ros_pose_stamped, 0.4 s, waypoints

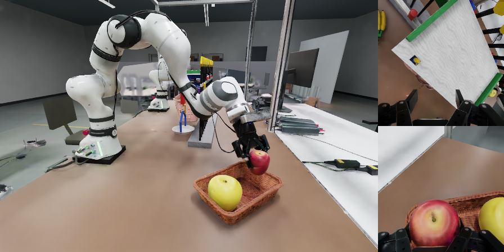R 721 -721 126, 35 -53 -77, -84 -54 -1, 70. L 274 105 474, 31 -38 -87, 64 -59 49, 69. Camera 556 -1301 454, -14 94 -32, 99 14 0
right_pose: {position: {x: 0.7211, y: -0.7212, z: 0.1259}, orientation: {x: 0.824, y: -0.454, z: 0.299, w: 0.159}}
right_gripper: {position: 0.0701}
left_pose: {position: {x: 0.2737, y: 0.1049, z: 0.4740}, orientation: {x: 0.888, y: 0.381, z: 0.070, w: 0.246}}
left_gripper: {position: 0.0694}

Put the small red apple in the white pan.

right_pose: {position: {x: 0.7157, y: -0.7215, z: 0.1317}, orientation: {x: 0.820, y: -0.460, z: 0.298, w: 0.166}}
right_gripper: {position: 0.0301}
left_pose: {position: {x: 0.2738, y: 0.1050, z: 0.4734}, orientation: {x: 0.889, y: 0.381, z: 0.070, w: 0.246}}
left_gripper: {position: 0.0702}
